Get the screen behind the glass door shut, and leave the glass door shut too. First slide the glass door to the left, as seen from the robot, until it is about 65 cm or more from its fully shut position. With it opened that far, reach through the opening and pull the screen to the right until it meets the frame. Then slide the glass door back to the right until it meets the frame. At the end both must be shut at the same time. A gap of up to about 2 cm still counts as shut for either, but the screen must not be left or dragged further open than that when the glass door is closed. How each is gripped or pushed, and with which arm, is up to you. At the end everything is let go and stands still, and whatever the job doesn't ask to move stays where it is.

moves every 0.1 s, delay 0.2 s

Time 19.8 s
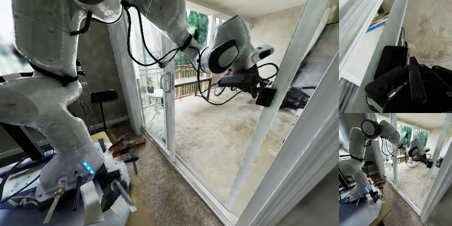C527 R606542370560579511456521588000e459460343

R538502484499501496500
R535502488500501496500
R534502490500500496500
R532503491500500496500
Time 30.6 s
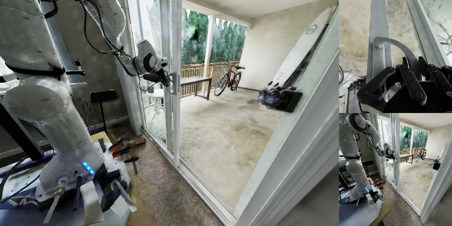C527 R498547465535579551425491565027e423444351

R551502443498510498490
R549502445498509498490
R547502446498509499490
R545502448499509499490
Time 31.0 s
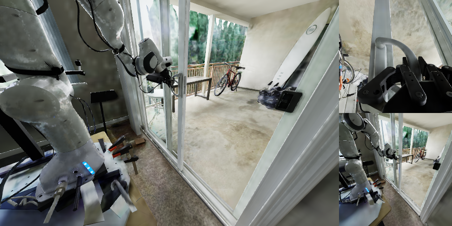C527 R508547451540579547429494570026e421443348

R545502449499509499490
R545502451499509499490
R545502452498509499490
R545503453498509498490
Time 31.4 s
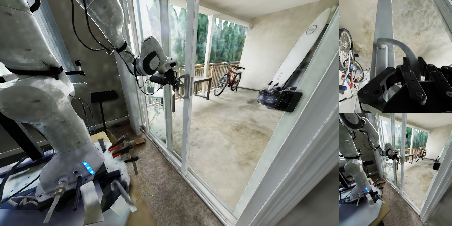C527 R517547439544579543434496575026e420442345

R545503453498509498490
R545503452498508498490
R545503452499509499490
R545503451499508499490
